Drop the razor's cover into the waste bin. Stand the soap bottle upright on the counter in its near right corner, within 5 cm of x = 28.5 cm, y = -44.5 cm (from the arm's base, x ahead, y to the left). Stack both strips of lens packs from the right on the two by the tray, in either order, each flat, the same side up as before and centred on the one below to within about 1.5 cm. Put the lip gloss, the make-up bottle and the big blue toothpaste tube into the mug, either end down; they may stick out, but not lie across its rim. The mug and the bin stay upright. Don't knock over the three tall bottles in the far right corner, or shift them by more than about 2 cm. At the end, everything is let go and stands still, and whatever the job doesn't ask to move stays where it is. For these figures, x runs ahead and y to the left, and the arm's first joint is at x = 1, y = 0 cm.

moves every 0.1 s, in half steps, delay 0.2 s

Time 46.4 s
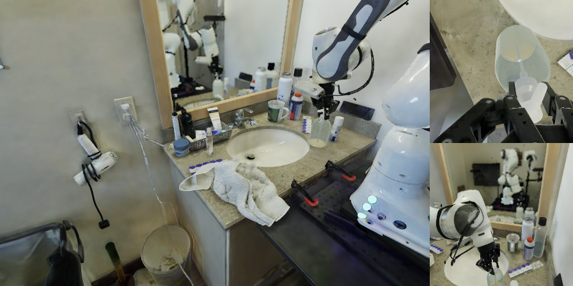C532 R617600459525596509468500595028e614458368

R503498500497500500481
R503498500497500500482
R503498500497500500482
hold
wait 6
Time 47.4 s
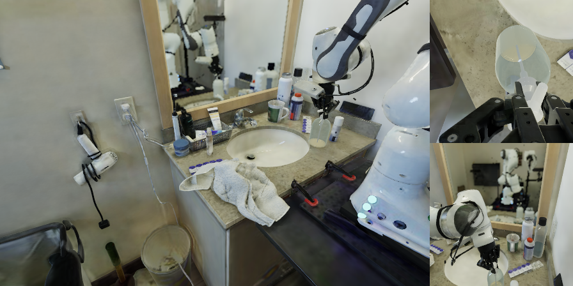C532 R617600459525596509468500595019e614458368

hold
hold
hold
hold
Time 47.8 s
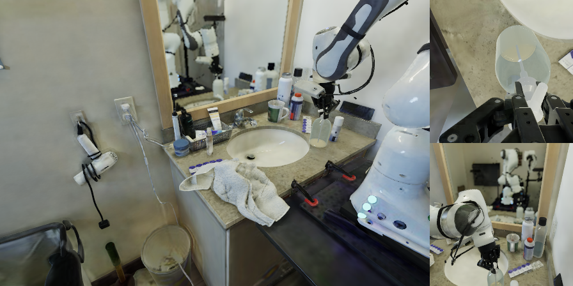C532 R617600459525597508468501595019e614458368

hold
R497478500
R497456500
R499418499
R497382497
R497354494504502502490
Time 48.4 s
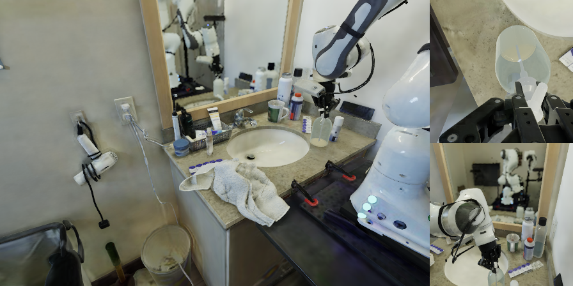C532 R618598459526596506469502595019e615458366

R499338493505502503490
R509334492504502504490
R519338491504502504490
R552364499
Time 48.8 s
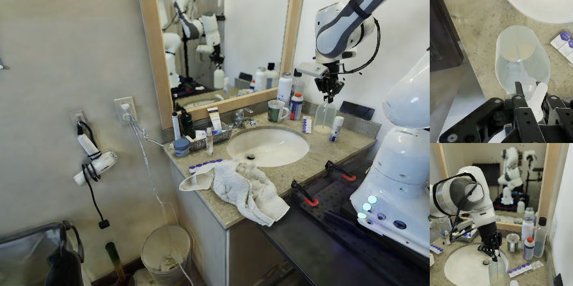C532 R619579461527596506470502595019e620457355

R580388509503504503490
R598432514
R607466517
R604488517501504501490
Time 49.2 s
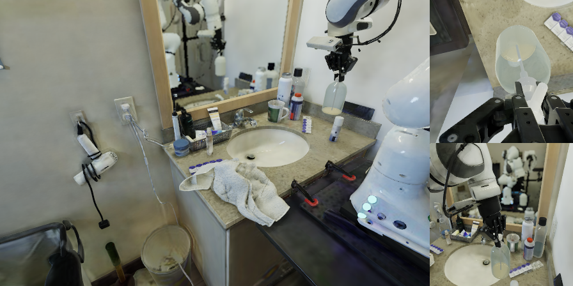C532 R626559461526596507471501596019e625458344

R571498514
R570508521
R573516528503502497490
R589524533
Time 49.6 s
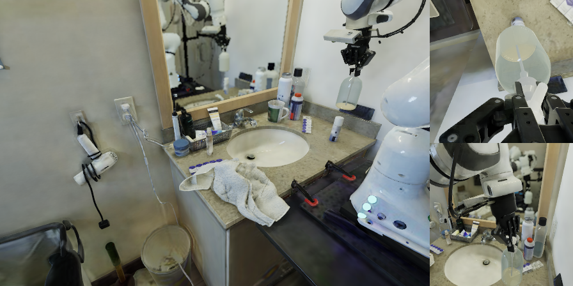C532 R640556462524597506473501596019e627458343

R572520530504502496490
R572530530504504496490
R572540532504504496490
R580550533504504496490
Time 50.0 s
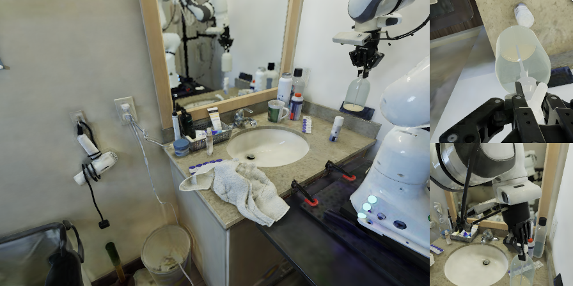C532 R650558464524597505474502597019e627458347

R575568530
R563582529
R551590527504504499490
R536598522
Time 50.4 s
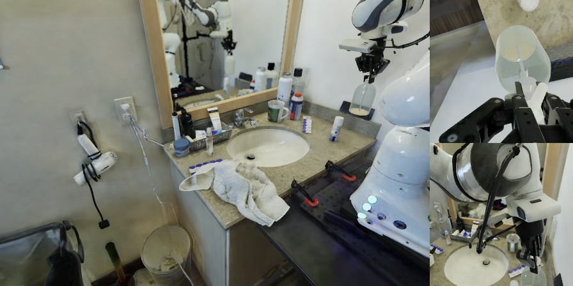C532 R659566466525597504476502597019e625458354

R527604516
R519604510
R515578508
R512568505503502497490
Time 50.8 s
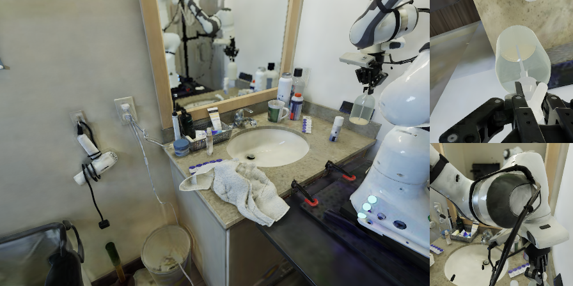C532 R664579469525597504478502597019e622458365

R511556506
R510552505
R510548505506500500490
R510542502506500500490
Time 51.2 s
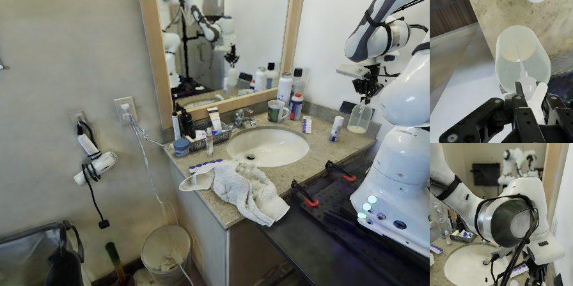C532 R665589469526597503478503598019e618460374

R507534502506500500490
R507528502506500500490
R504526502506500500490
R503524500506498500490
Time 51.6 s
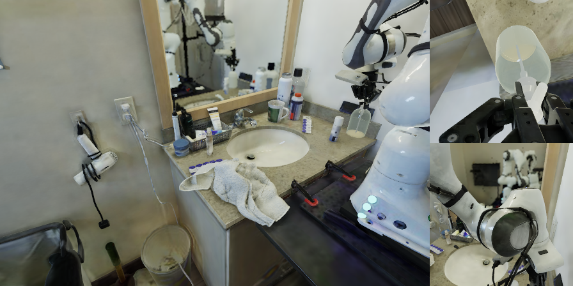C532 R665595469526597502479503598019e617462379

R501524501506498500490
R501522501507498502490
R501516501507500502490
R503510500506500500490
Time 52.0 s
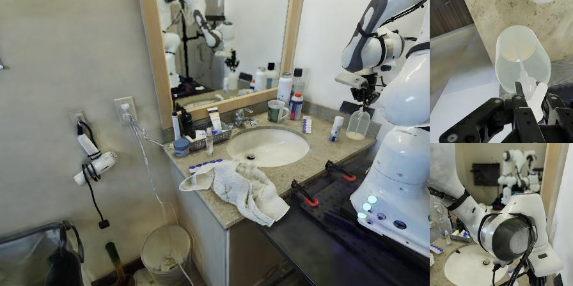C532 R666597469526596502479503598019e616463382

R503506500506500500490
R501504501506500500490
R501504501506500500490
R501504501506500500490
